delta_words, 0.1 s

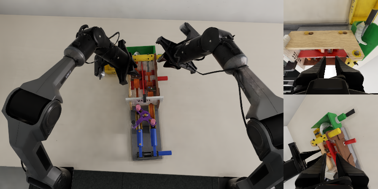R 70 648 387, -53 82 21, 73 57 -37, 21. L -35 694 381, 50 87 3, -6 0 100, 21. Camera 840, -1 93 38, 100 1 0

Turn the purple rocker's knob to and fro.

R right 0 close 1 L right 3 up 3 near 6 tipaway 1 cw 3 tipleft 1 open 10
